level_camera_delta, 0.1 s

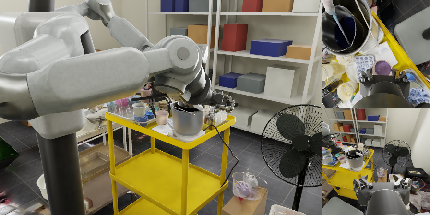R 147 263 707, 39 57 72, 89 -3 -45, 89. L 6 475 1193, 19 98 3, -95 19 -23, 66. Camera 536, 0 34 94, 100 0 0

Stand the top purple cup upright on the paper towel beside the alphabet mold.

L489513472501500502493
